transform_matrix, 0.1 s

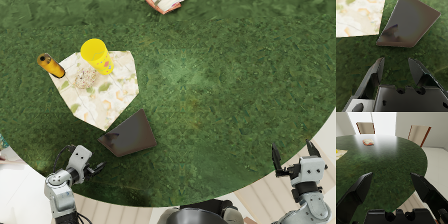R 308 -204 160, 93 27 -26, 27 -96 -2, 82. L 179 365 45, 58 -27 -77, -39 -92 3, 52. Camera 145 24 866, 27 16 -95, 19 -97 -11
right matrix: 0.258 0.274 0.927 0.308 0.058 -0.962 0.268 -0.204 0.964 -0.016 -0.264 0.160; gripper: 0.082
left matrix: 0.718 -0.385 0.579 0.179 -0.277 -0.922 -0.270 0.365 0.638 0.033 -0.769 0.045; gripper: 0.052

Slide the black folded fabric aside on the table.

right matrix: 0.258 0.274 0.927 0.308 0.058 -0.962 0.268 -0.204 0.965 -0.016 -0.264 0.160
left matrix: 0.715 -0.392 0.579 0.182 -0.292 -0.920 -0.262 0.368 0.635 0.018 -0.772 0.047; gripper: 0.050
